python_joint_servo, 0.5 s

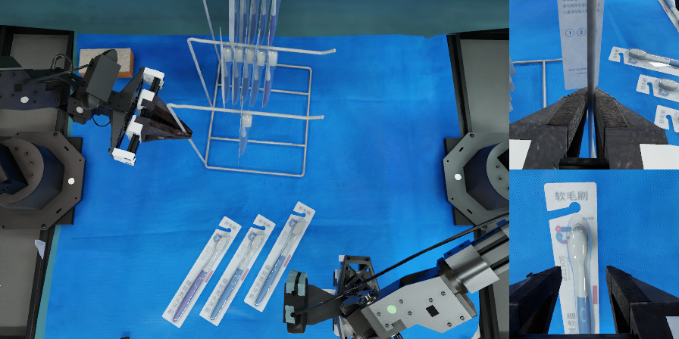R joints 35 16 13 0 61 39, -228 -142 54, 0 -1 -100, 100 -7 0, 33. L joints 34 -20 63 73 -50 -49, 44 135 179, -25 -93 -26, -97 26 2, 2. Camera -162 28 768, 24 -1 -97, 0 -100 1
right.servo_j([0.609, 0.288, 0.232, -0.007, 1.057, 0.675])
right.gripper.move(0.033)
left.servo_j([0.592, -0.351, 1.092, 1.268, -0.874, -0.850])
left.gripper.move(0.002)

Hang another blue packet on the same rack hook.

right.servo_j([0.617, 0.290, 0.241, -0.004, 1.055, 0.669])
left.gripper.move(0.000)
